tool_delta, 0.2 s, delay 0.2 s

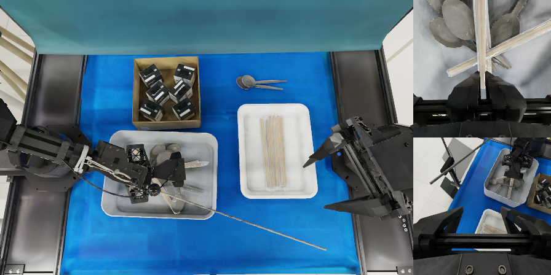R 192 459 44, -68 69 -27, -38 -1 93, 70. L -207 774 109, -24 95 18, 10 20 -97, 7. Camera 832, -1 96 26, 100 1 0

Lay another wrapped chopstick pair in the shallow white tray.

R500500500 L488436444499491501493
